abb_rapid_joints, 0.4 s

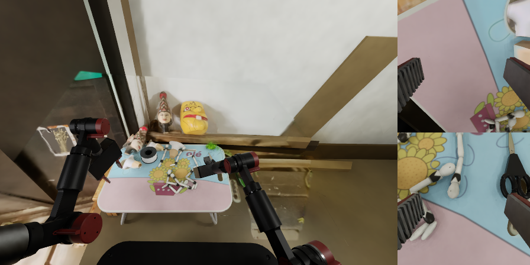R joints 133 -108 -100 -58 -6 68 -1, 600 -57 79, 55 19 -81, 33 -94 0, 70. L joints -124 -107 86 -80 14 107 -67, 560 350 94, 12 -6 -99, 91 -39 13, 70. Torso joints 44. Base. Camera 104 -3 739, 76 -2 -65, 0 -100 4
T_ROB_R: MoveAbsJ [133.2,-108.3,-100.3,-57.8,-5.5,68.1,-0.7], vmax, fine, tool0;
T_ROB_R: g_MoveTo 70.0;
T_ROB_L: MoveAbsJ [-124.2,-106.5,85.7,-80.0,14.0,106.6,-66.6], vmax, fine, tool0;
T_ROB_L: g_MoveTo 70.0;
Set_torso [44.0];
Set_base [0.0,0.0,0.0];

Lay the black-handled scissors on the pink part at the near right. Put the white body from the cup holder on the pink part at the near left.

Set_base [19.7,-4.4,0.1];
